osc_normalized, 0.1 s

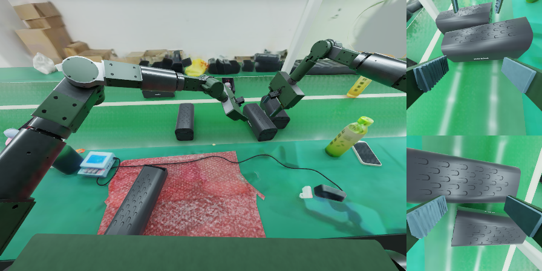R 737 -325 125, 18 23 -96, 95 21 23, 86. L 709 -182 118, 32 -67 -68, -95 -21 -24, 86. Base. Head 0 46. Camera 139 -1 527, 70 2 -71, 2 -100 -1

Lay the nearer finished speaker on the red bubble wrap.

[0.000, 0.000, 0.000, 0.000, 0.000, 0.000, -1.00, 0.000, 0.000, 0.000, 0.000, 0.000, 0.000, -0.99, 0.023, -0.020, -0.013, 0.000, 0.000]
